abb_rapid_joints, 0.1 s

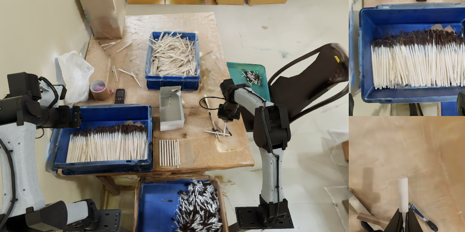R joints 11 133 103 -58 3 27, 449 -251 44, 5 -4 -100, -27 -96 2, 6. L joints 13 76 98 -84 6 11, 270 376 355, 48 0 -88, 2 -100 1, 98. Camera -112 26 950, 55 -2 -84, -2 -100 1
T_ROB_R: MoveAbsJ [10.8,133.1,103.5,-57.5,2.5,26.5], vmax, fine, tool0;
T_ROB_R: g_MoveTo 5.6;
T_ROB_L: MoveAbsJ [13.2,76.2,98.5,-84.4,6.2,10.6], vmax, fine, tool0;
T_ROB_L: g_MoveTo 98.1;

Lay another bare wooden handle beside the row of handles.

T_ROB_R: MoveAbsJ [13.9,127.8,105.2,-63.0,2.5,29.5], vmax, fine, tool0;
T_ROB_R: g_MoveTo 1.2;
T_ROB_L: g_MoveTo 98.2;
